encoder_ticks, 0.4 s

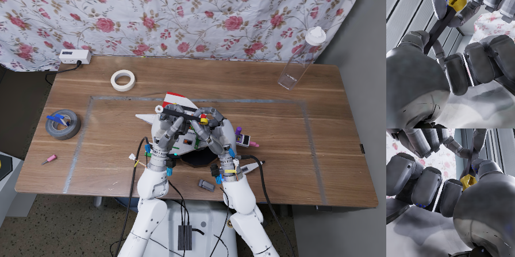R joints -72 -18 -22 -123 16 22 -4, 434 0 413, 12 84 53, -99 12 4, 6, tips -32 -159 228, -32 -173 230, -13 -144 135, 8 -147 132, 28 -154 129. L joints 68 3 21 -106 -38 -31 -18, 437 37 424, -7 -66 75, 100 -9 2, 7, tips -54 157 221, -55 172 222, -25 147 126, -5 154 128, 13 161 121. Camera 149 4 947, 43 0 -90, 2 -100 1
1224,1845,1792,652,2235,2296,2005,6,-32,-159,228,-32,-173,230,-13,-144,135,8,-147,132,28,-154,129,2820,2081,2289,841,1611,1695,1844,7,-54,157,221,-55,172,222,-25,147,126,-5,154,128,13,161,121

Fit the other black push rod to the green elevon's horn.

1224,1848,1791,654,2232,2297,2007,23,-36,-153,231,-33,-178,232,-13,-144,135,8,-147,132,28,-154,129,2820,2081,2290,841,1611,1696,1845,0,-54,157,221,-55,172,222,-25,147,126,-5,154,128,13,161,121
